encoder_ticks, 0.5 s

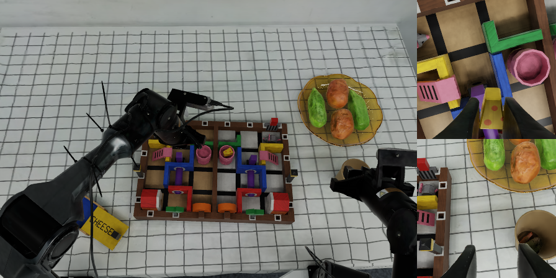R joints -18 41 -43 11 55 -16, 204 -323 240, 67 -7 -74, -10 -99 0, 27. L joints -36 105 -90 -3 65 -16, 327 40 151, 16 -15 -98, -33 -94 9, 15. Camera 0 -2 866, 42 -3 -91, -4 -100 2
1840,2519,1562,2178,2673,1871,27,1641,3247,1024,2017,2787,1861,15

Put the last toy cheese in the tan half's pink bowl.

1840,2519,1562,2178,2673,1871,28,1571,3334,982,2022,2729,1938,0
